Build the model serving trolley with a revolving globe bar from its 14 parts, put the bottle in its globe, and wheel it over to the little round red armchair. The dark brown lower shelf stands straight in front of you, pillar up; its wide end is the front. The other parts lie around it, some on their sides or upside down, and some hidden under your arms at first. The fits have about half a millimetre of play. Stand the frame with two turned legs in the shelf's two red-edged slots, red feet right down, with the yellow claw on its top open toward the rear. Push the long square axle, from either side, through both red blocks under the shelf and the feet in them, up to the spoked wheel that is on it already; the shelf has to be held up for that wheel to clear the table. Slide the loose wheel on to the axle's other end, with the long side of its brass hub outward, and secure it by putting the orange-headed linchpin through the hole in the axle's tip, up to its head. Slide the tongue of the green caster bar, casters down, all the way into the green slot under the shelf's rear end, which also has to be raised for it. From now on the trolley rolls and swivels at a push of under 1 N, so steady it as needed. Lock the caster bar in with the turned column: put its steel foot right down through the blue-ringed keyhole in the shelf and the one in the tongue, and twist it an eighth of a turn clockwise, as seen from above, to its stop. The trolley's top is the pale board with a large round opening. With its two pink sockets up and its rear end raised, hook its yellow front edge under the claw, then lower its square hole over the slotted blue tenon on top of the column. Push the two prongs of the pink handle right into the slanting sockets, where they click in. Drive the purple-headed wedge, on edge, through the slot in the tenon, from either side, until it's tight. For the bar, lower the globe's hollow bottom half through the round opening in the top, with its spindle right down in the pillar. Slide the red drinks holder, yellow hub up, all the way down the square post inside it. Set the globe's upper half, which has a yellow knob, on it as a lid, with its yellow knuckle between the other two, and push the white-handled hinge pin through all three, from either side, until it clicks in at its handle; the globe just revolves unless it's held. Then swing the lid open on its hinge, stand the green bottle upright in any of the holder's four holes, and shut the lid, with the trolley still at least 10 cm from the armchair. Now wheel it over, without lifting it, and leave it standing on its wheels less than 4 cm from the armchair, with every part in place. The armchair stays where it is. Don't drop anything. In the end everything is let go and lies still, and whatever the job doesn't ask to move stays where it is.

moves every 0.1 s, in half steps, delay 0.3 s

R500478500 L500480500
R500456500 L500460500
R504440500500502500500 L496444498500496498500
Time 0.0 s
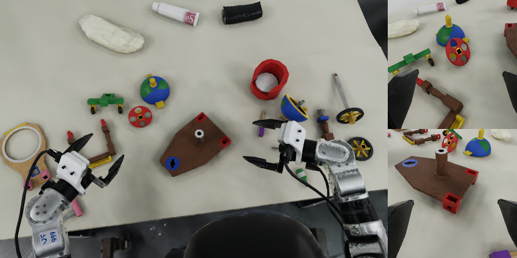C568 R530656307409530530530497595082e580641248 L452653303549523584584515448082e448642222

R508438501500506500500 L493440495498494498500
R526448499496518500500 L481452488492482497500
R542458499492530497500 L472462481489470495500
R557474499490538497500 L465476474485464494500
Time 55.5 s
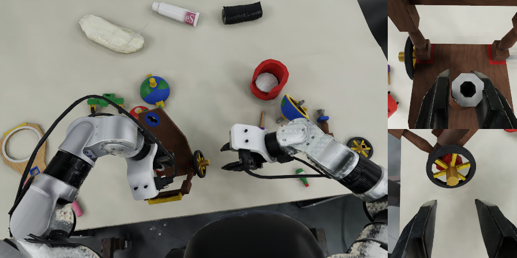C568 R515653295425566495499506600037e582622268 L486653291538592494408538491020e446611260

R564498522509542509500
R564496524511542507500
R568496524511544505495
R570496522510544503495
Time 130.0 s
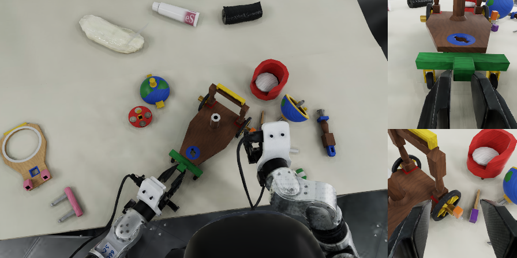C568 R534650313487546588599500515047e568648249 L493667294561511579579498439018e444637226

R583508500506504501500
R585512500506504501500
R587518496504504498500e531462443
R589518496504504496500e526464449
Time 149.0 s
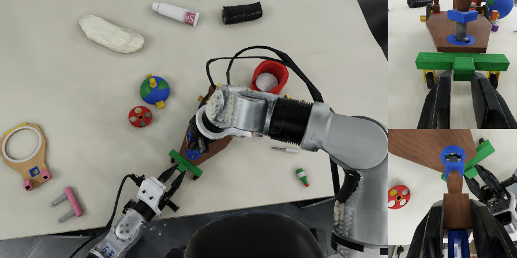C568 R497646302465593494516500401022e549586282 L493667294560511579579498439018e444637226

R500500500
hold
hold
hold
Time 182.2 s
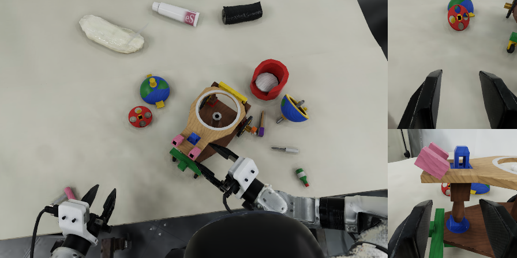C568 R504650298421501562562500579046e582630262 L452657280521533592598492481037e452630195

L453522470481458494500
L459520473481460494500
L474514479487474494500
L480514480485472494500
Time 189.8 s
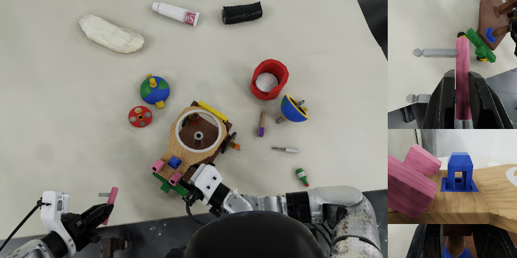C568 R486650292416500554554499584022e569636268 L458651271554556562578439487012e442622203

R533500478498464502490e534480486 L558468485514540484490
R536500486498466502490 L560468483514540484490
R535500494498470500490 L561468481514542484490
R534500498500474500490 L561468481516542484490
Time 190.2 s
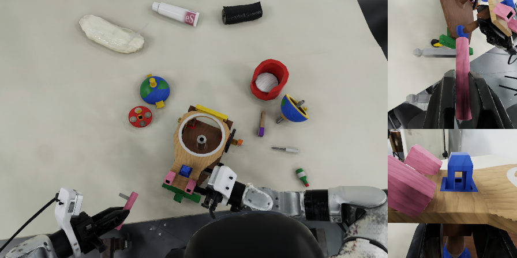C568 R490650288407500536536499593022e576632267 L467647268572546552567433467012e441621204

R532500500500476500490 L561468481516542488490
R532500502498478502490 L561468481515542490490
R530500505498482502490 L558468483513542491490
R527502507498484500490 L558468483511544491490
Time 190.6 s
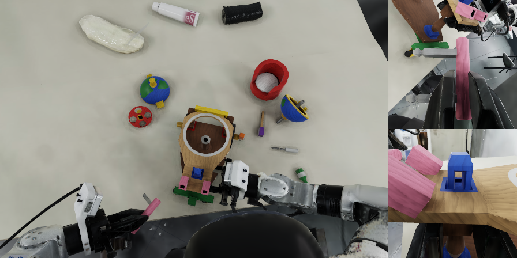C568 R496650285401501517517500599022e580628266 L478642265587535536549432446012e439622208

R519502506500490500490 L558468483511544495490
R511502505 L558470483508544497490
R505500505 L556474486506542503490
R504500504 L553476490503540506490
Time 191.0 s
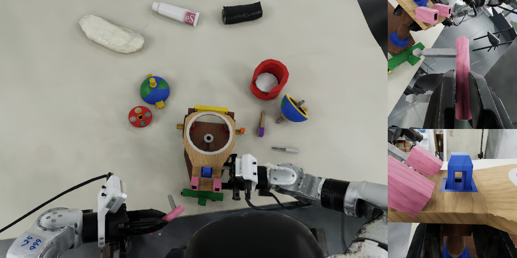C568 R501650285400500502502501600022e581626267 L490635262595529511528438427012e436621217

R504500504 L547482493498538514490
R504500504 L541490495494534517490
R504500504 L525500497490522513490
R504502502 L518506502486516516490
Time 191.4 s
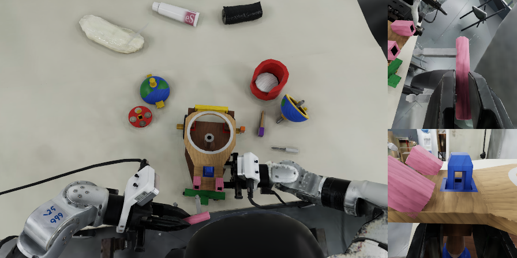C568 R501650285400500501501501600022e581626267 L500630261594533488508447416012e435617231

L515502510490514521490
L515498514492516521490
L505502509490508515490
L503504512493504511490
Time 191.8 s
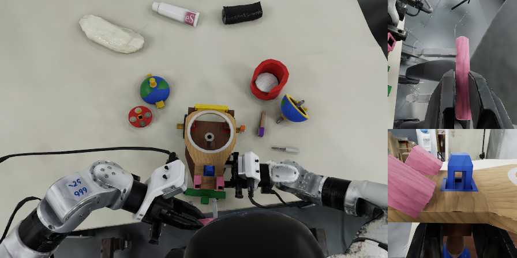C568 R502650286400500501501501600022e581626267 L505629260588540473499446416012e437616244

L502502514497502510490
L506500519497504510490e513474526
L504502521497504512490e513470524
L504500517497504508490
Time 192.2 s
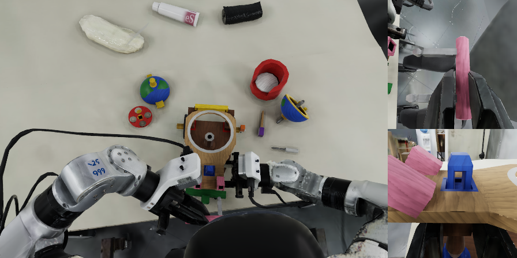C568 R502650286400500501501501600022e581626267 L507629262580549464498443418012e442614254

L503500510
L501496508
L501492508
L503490508
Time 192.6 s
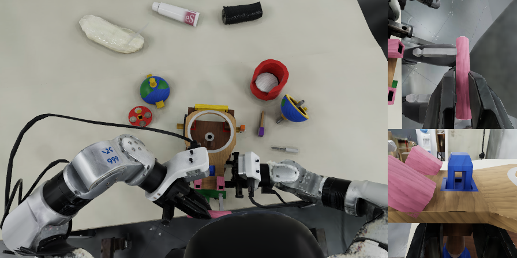C568 R502650286400500501501501600022e581626267 L508631264575553461499442419012e444611258

L503490506
L502492504
L502494502
L502496502
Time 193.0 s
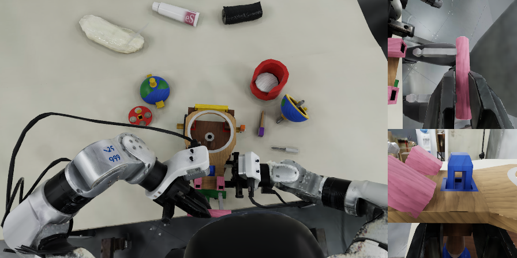C568 R502650286400500501501501600022e581626267 L508631265575553461499442419012e444611258

hold
hold
hold
L500500504498502500490
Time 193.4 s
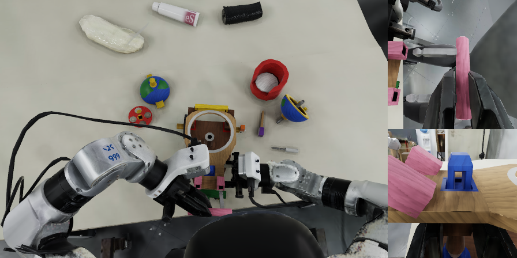C568 R502650286400500501501501600022e581626267 L508630265575553461499442419012e444610258

L497500506496506500490
L497504510498504502490
L497508510
L499508506
L500506504
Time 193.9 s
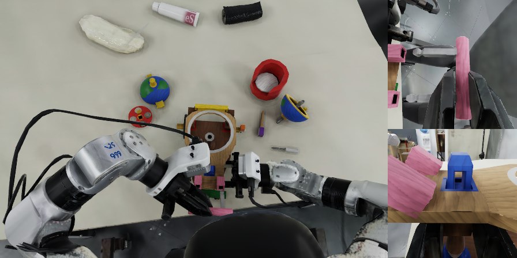C568 R502650286400500501501501600022e581626267 L508629266575552459497441419012e445610259

hold
hold
hold
L500506502498502502490
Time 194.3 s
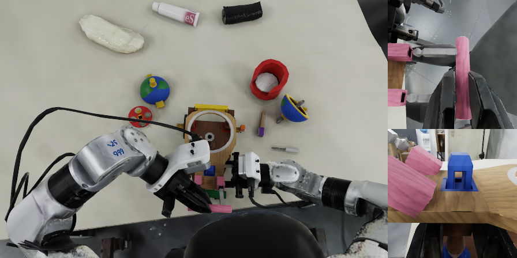C568 R502650286400500501501501600022e581626267 L508630267575552459497441419012e445610260

L500508504
L499508508
L499508510
L501508510
L501508510
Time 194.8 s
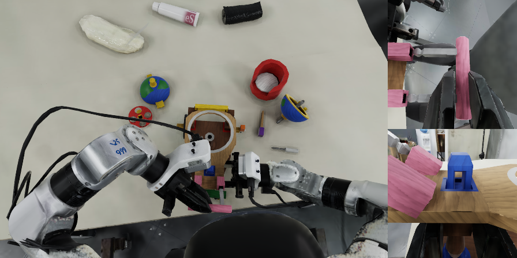C568 R502650286400500501501501600022e581626267 L508631267574552458497440420013e446610260

L501508510
L499510512
L499510512
L499510512
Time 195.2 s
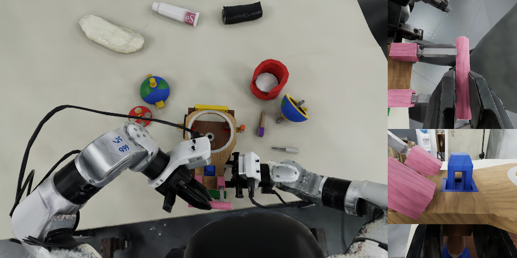C568 R502650286400500501501501600022e581626267 L508632268574551457496439421013e446611261

L501508512
L500508514
L500506514
L500506514
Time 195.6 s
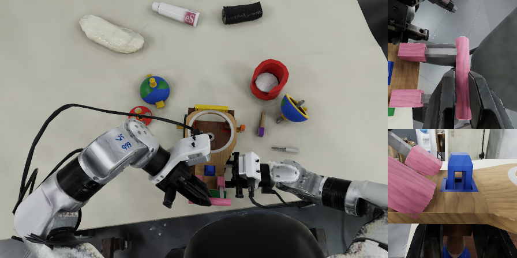C568 R502650286400500501501501600022e581626267 L508633270574551457496439421013e447611261

L500506516
R498498496 L500508516
R499498494 L500508518506498503490
R497500494 L500508520506496503490
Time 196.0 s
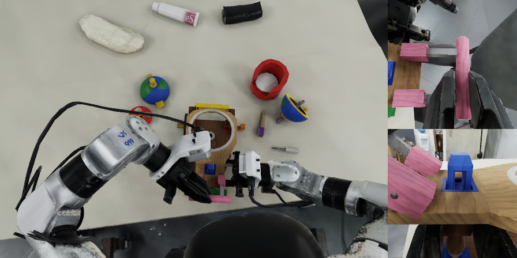C568 R502650287400500503503501600022e581626267 L508633271574550455495438422013e448611262

R497500492 L500508520506496503490
R497498490 L498508516506496503490
R495498487 L498508516508496503490
R495498487 L498508514508494503490
